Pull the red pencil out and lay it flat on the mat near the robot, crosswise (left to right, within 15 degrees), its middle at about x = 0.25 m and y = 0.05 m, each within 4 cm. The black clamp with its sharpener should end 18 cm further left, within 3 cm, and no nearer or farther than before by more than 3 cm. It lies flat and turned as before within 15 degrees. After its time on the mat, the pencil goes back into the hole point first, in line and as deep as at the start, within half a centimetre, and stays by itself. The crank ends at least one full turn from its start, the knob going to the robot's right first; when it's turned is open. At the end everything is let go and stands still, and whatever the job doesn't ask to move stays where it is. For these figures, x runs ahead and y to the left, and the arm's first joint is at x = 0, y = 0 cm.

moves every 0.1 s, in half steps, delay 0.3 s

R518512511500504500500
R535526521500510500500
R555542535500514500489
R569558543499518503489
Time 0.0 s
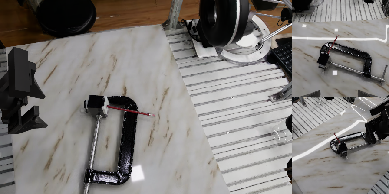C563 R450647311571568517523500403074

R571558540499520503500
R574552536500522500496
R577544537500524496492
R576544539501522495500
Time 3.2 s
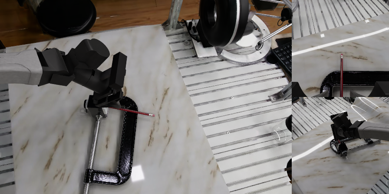C563 R493682335574567494492500400042

R500496500
hold
R500496500
R500496500
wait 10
R514508496500500500493
R528518496500502500493
R544530493500502500491
R547548489
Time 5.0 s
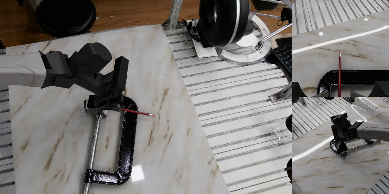C563 R494684334573568493491499400040

R533554490
R524554493
R520544502
R520536507
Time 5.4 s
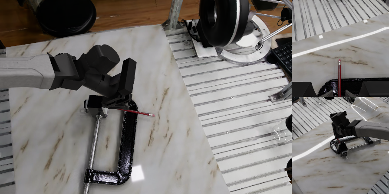C563 R500686333574567491488500401027

R517534506500496500500
R512536505
R509538504
R509540504498496504500
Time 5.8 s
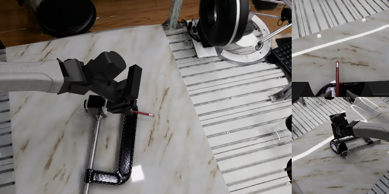C563 R503690332573567490487500401029

R506542503499496505500
R505538501499496505500
R503530501498496504500
R503524501
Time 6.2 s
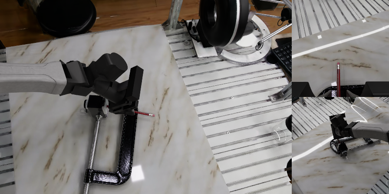C563 R504692333574567490487500401029

R503522501
R501524502499494503500
R500524500498494504500
R498524501499496505500
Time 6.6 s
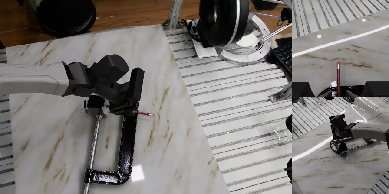C563 R505694333574567490487500401029

R496522500499496505500
R497512502
R498502504
R498498504
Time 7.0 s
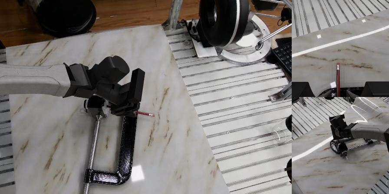C563 R505696332574567490487499401029

hold
hold
hold
hold
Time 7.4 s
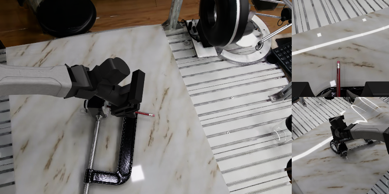C563 R505697332573568491489499401029

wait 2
R499498498500500500471
R499498498500500500471
R497498499500500500485
R499498498500500500495
R499498498500500500495
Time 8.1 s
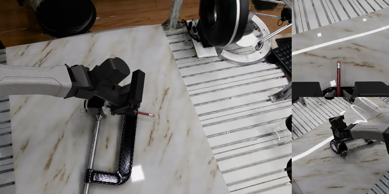C563 R505697333573568491489499401010

R499498498500500500495
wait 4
R505492501501500497495
R513484502500500493495
R519482501500500488495
R526478501500500484495
R532474500500500479495
R534474499499502478495
R537472497498502473495
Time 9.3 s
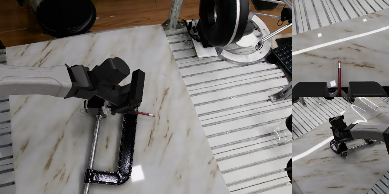C563 R506696333574567492489499401005

R540470493499504470495
R544460493498504464495
R551450492497504458495
R554438490495506452495
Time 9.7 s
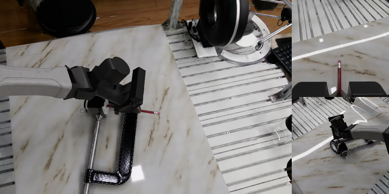C563 R509695333579561493491500400005

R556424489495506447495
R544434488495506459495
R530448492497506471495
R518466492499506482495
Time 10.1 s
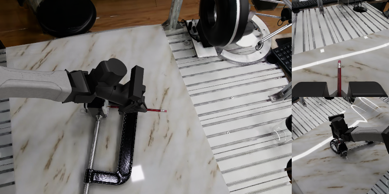C563 R515691333587548493492500400005

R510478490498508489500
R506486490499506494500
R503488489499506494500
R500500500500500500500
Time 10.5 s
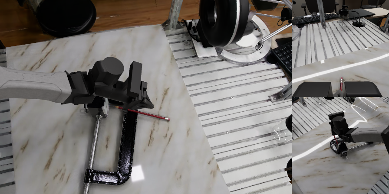C563 R519686333593537493492501400000

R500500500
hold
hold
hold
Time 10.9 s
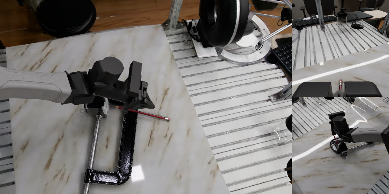C563 R520685332593535492491500400000

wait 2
R498508504502500511514
R495516503503502521510
R495522503504506530517
R495530503504506535500
R488552503505506541514
R477582500502506547508
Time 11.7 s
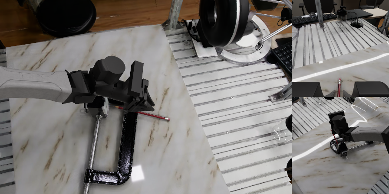C563 R520684332592538491490500400013

R471594498501504546505
R468594500501504546508
R469584502503504545508
R476568502503504537505
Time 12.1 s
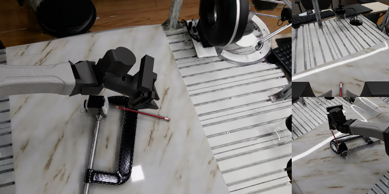C563 R522680332588547489487501401028

R478556501503504529500
R477552500501504522500
R480550502503502517500
R486548504504502514500
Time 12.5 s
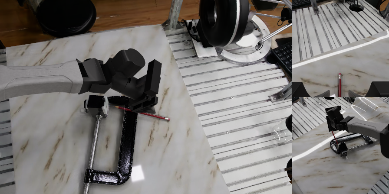C563 R520685332580558488486499401036

R490544506503502512500
R491538505502500511500
R493524504501500506500
R497504502
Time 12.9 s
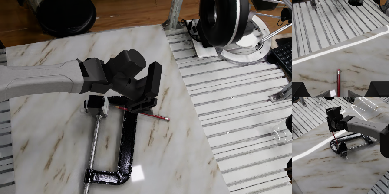C563 R519688332577562487485499401035

R502492503
R504492502
R503492501
R503492501
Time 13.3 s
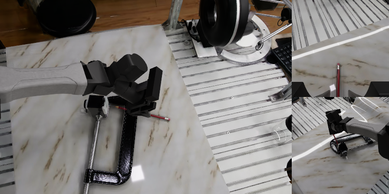C563 R517693332574566487484498401035

R503492501
R503492501
R503492501
R503492501
R503492501
R503492501
R503492501
R503492501
R503492501
R501492502
R501492502
R500494500
R500492500
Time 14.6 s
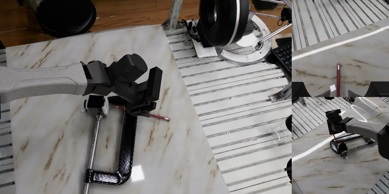C563 R517693332574566487484499401035

R500492500
R501490502
R501490502
R503490501
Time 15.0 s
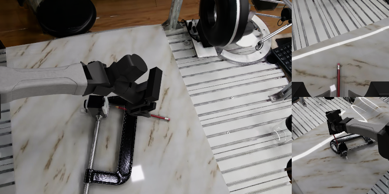C563 R517693332574566487484499401035

R503490501
R503490501
R503490501
R503490501
R503490501
R503490501
R503490501
R503490501
R502494499
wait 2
R496504498
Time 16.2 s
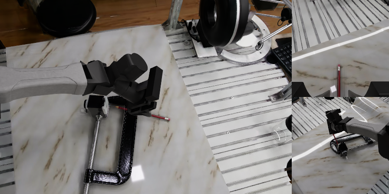C563 R518692333575565488484499401035

R497504499
R497504499
R498504497
R497504499
R497504499
R497504499
R499504498
R499504498
R499504498
R499506498
R499506498
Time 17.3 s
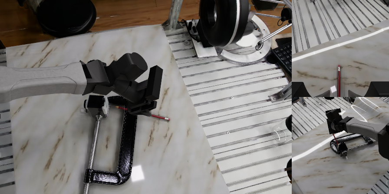C563 R518691333575565488484499401035

R499506498
R499506498
R499506498
R499506498
R500522500500500500492
R500536500500500500492
R500540500
R503546501500500500496
R506546503501500497495
R509546504
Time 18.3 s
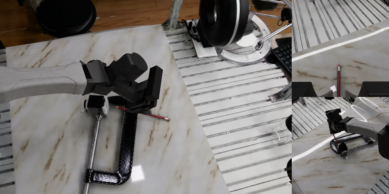C563 R517692332575565488484499401026

R506552503
R505554501
R505556501
R504560502
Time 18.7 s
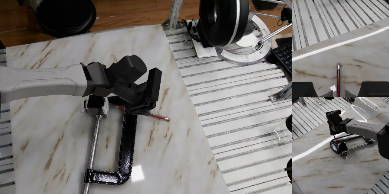C563 R517694332575565488484499401024

R503562501
R503560501
R501558502
R500558500
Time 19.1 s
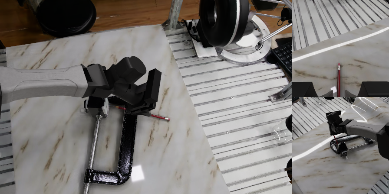C563 R518695333576564488484500401024

R500558500
R500560500
R499560498
R497556499497500506500
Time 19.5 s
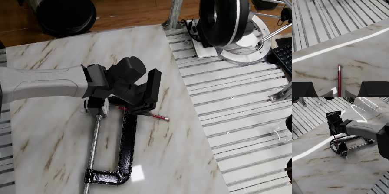C563 R518695333576564488484500401024

R495546499497500506500
R497522499
hold
R504490502
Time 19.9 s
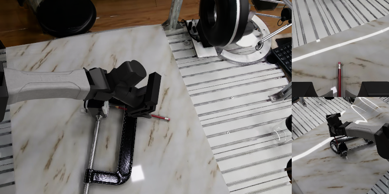C563 R518701333575565488484500401024

R501490502
R501490502
R501492502
R501492502
R501492502
R501492502
R501492502
R501492502
R501492502
R501492502
R501492502
R501492502
R501492502
R501492502
R501494502502500499476
R501494502502500499476
R501494502502500499490
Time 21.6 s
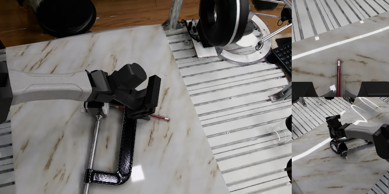C563 R518704332574566487484499401024

R502494499501500497495
R502494499501500497495
R502494499499500498495
R500494500
